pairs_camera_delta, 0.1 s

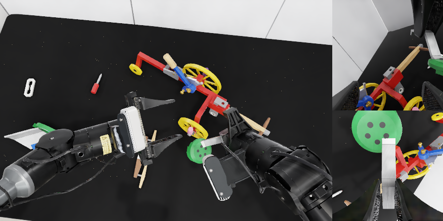R 121 52 609, -23 -15 96, -42 -87 -24, 14. L 11 19 626, 91 -25 33, 22 97 11, 67. Camera 800, 0 -36 -93

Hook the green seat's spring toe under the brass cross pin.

R: position x=-11 y=-14 z=-16 rotation rx=+6.5 ry=-0.3 rz=-5.2 grip=-14 | L: position x=-6 y=+32 z=-9 rotation rx=+3.4 ry=+3.2 rz=+6.1 grip=+1
